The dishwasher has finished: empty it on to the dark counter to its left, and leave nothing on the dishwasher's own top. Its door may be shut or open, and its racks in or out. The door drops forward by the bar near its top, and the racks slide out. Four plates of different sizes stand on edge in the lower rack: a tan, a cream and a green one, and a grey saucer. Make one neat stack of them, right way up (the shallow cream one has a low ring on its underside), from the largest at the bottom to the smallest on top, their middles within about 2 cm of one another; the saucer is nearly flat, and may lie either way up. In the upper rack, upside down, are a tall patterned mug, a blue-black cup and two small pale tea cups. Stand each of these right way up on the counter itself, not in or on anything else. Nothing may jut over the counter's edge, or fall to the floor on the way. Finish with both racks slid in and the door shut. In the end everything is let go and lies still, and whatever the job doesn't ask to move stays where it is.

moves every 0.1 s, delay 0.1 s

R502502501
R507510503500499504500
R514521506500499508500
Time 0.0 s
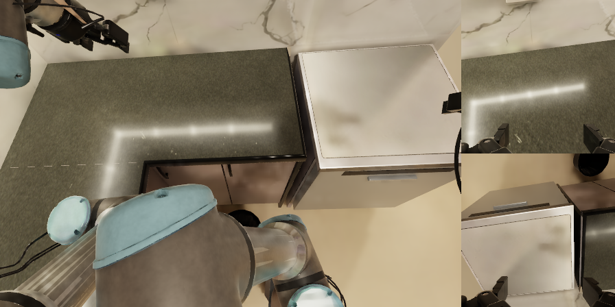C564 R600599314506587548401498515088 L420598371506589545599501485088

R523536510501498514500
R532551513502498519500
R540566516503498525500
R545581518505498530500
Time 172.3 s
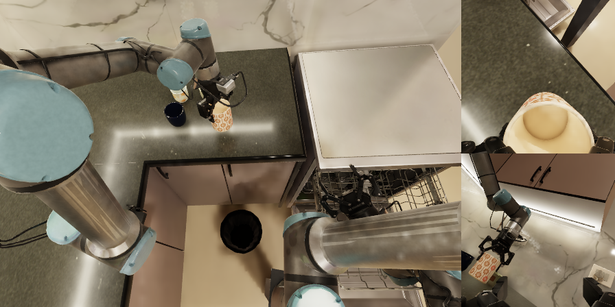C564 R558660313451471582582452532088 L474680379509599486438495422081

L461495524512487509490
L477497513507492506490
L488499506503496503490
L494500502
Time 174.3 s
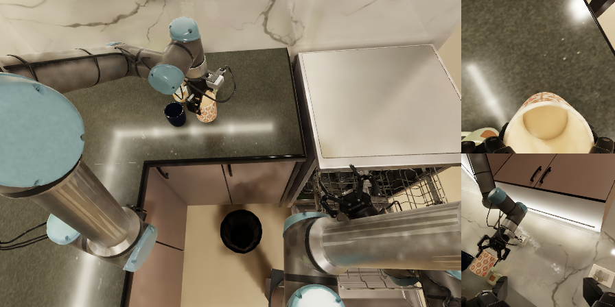C564 R558660313451471582582452532088 L462680388500600500450500413081

L499510499
L499510499
L500510499
L500510500
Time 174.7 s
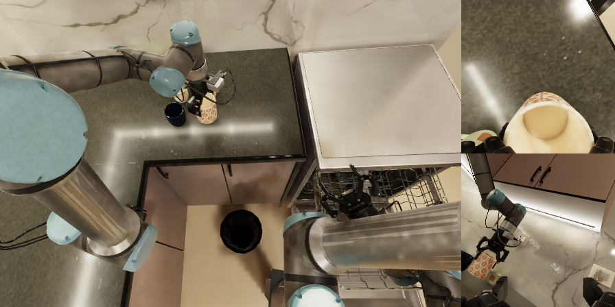C564 R558660313451471582582452532088 L462682387500600500450500413081

L500509500
L500509500
L500508499
L499507499
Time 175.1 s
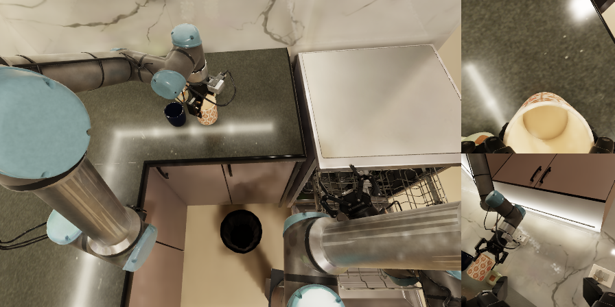C564 R558660313451471582582452532088 L462684387500600500450500413081

L499506499
L499506499
L500505500
L500505500
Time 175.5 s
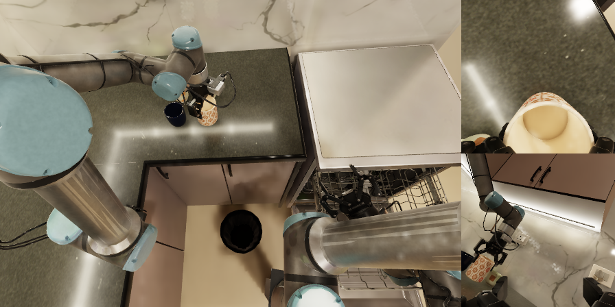C564 R558660313451471582582452532088 L462686387500600500450500413081

L500505500
L500505500
L499505499
L499505499
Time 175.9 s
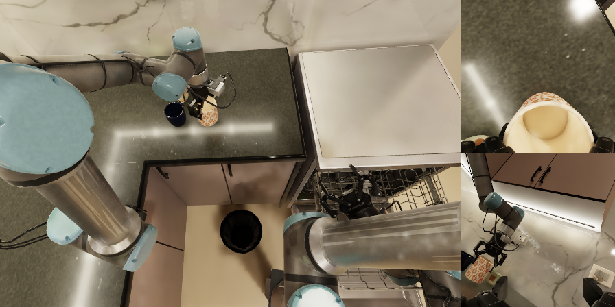C564 R558660313451471582582452532088 L462687387500600500450500413081

L499505499
L499505500
L500505500
L500504500
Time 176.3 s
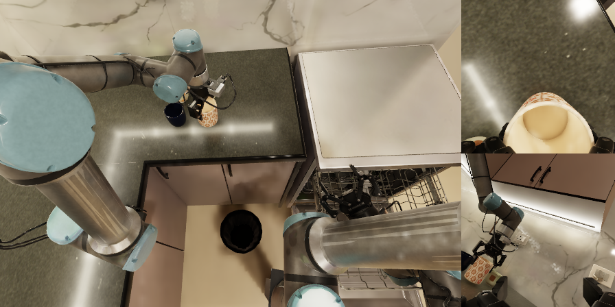C564 R558660313451471582582452532088 L462688387500600500450500413081

L500503500
L499502499
L499501499
hold
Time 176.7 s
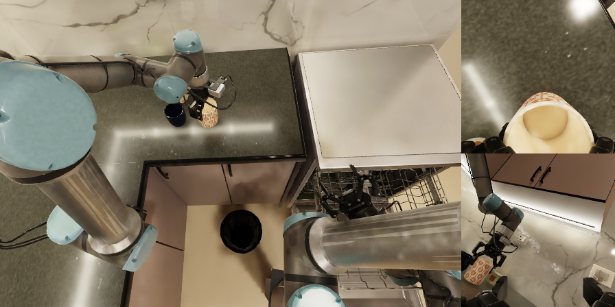C564 R558660313450471582582452532088 L462689387500600500450500413081

hold
R502501499500500499500
R505506498501501495500
R510513495503503489500
R516522491505505482500
R523533487508506474500
R530543482510508466500
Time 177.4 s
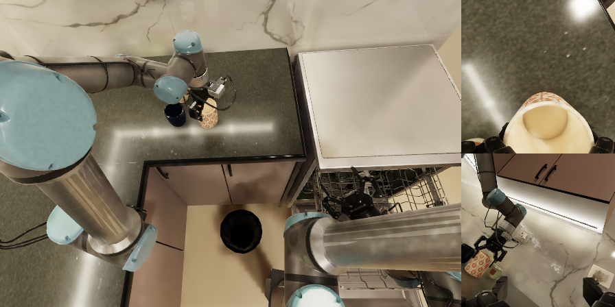C564 R560663311450474582577443529088 L462689387500600500450500413081

R538553477511508458500
R545563471512509451500
R552572466512508445500
R559580459512507441500
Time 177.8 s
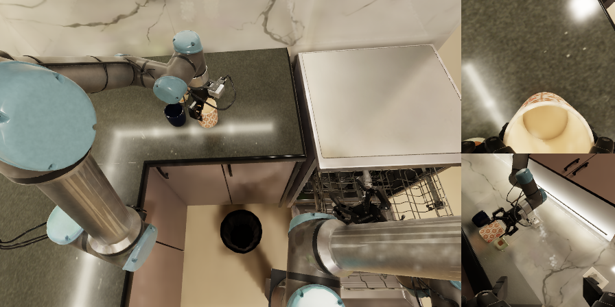C564 R568674306448484584557420520088 L462689387500600500450500413081

R566587452511506437500
R572592445509504433500
R556572455506503448500
R560574449504501447500
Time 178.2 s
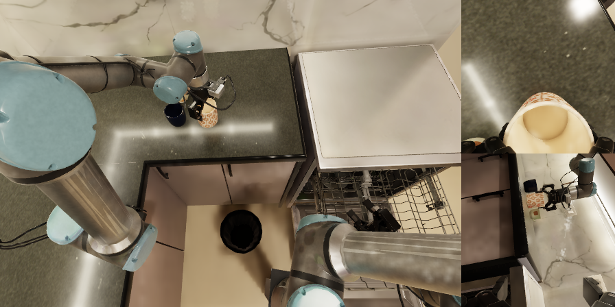C564 R584697294450507586503401509088 L462689387500600500450500413081

R564577442502499445500
R572584430500497440500
R558567442499497452500
R561570434497496450500
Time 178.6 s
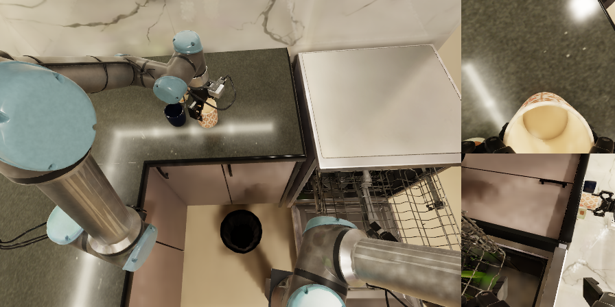C564 R599715280458528586459409509088 L462689387500600500450500413081

R563570426495494450500
R569574414492492446500
R555558430493493458500
R555557423490491458500
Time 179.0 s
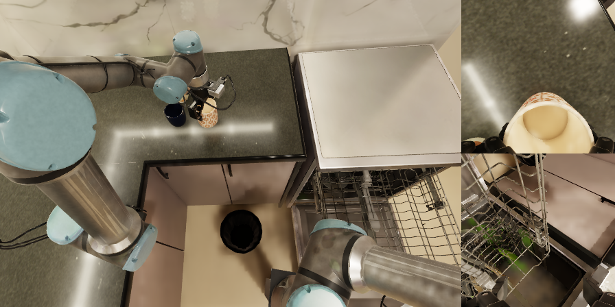C564 R614732262469548582425435510088 L462689387500600500450500413081

R554555419488490459500
R555555411486489458500
R554553407484488459500
R549548408484488462500
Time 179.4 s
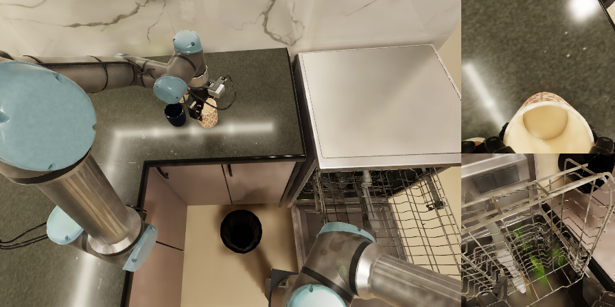C564 R627745242482565574407465509088 L462689387500600500450500413081

R542541415484489467500
R535534425485490472500
R527526439487492478500
R518519455491494485500
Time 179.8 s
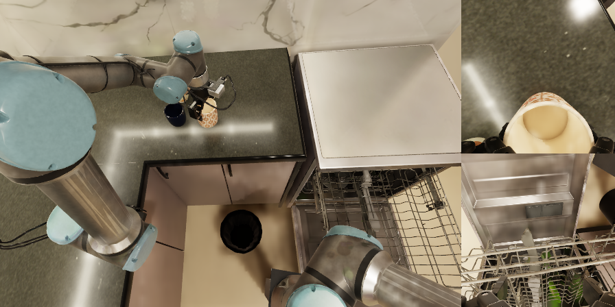C564 R636754224494576564401489503088 L462689387500600500450500413081

R511512471494496491500
R506507483497498495500
R502504492498499498500
R501502496
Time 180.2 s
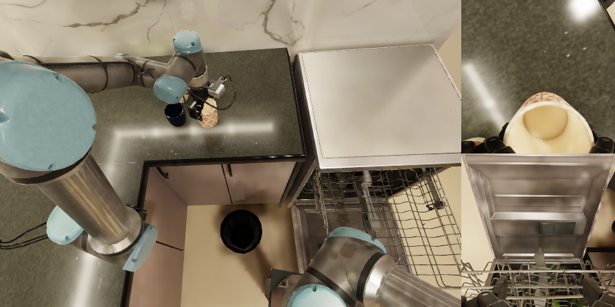C564 R639757215499581559400499500088 L462689387500600500450500413081

R500502498
hold
R499505504500500500460 L500500500500500500514
R499509509500500500460 L500500500500500500507
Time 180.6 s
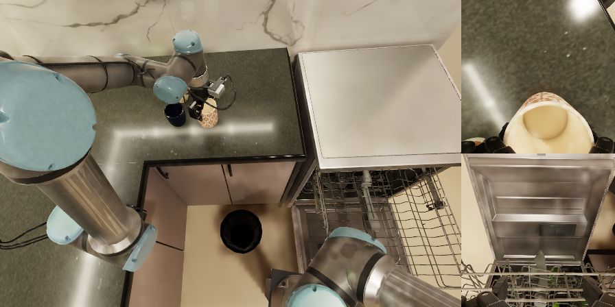C564 R639757215499581559400500500088 L462689387500600500450500413081

R499510510501500500460 L500500500500500500507
R499512514 L500500500500500500507
R499514516501500500460 L500500500500500500507
R499515517500500500460
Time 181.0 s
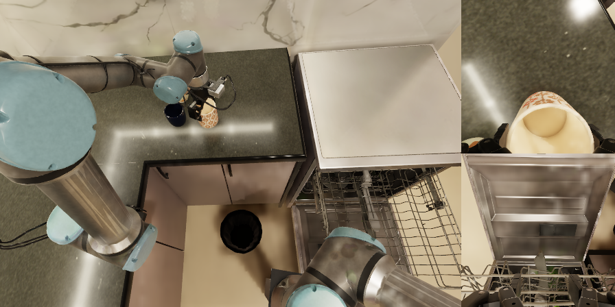C564 R639760216500581559400500499054 L462689387500600500450500413088

R499516518500500500460
R499517519500500500460
R499517520500500500466
R499516519500500500480
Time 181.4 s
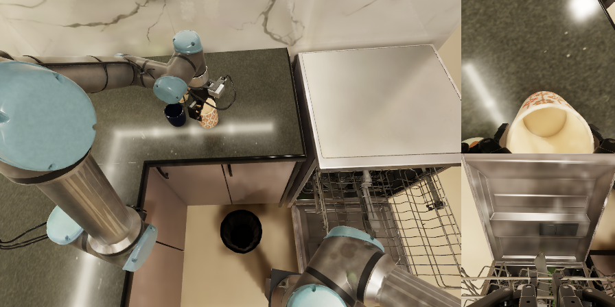C564 R639764221500581559400500499009 L462689387500600500450500413088

R499514517501500500492 L500494500
R499512515501500500493 L500488500
R499508511 L500487500
R500506509 L500482500
